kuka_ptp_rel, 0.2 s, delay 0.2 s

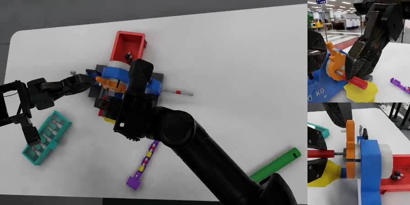R joints -41 -19 49 -86 -125 30 -52, 485 104 104, 27 62 -74, -13 -74 -66, 16. L joints -67 54 -87 -70 -34 -42 14, 544 126 158, 39 -86 -34, -14 31 -94, 0. Camera 308 -204 862, 23 20 -95, 5 -98 -20

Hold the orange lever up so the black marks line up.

R: PTP_REL {A1 4.00, A2 -1.15, A3 0.23, A4 -6.38, A5 1.56, A6 -2.92, A7 -2.06}
R: GRIP(0.0)
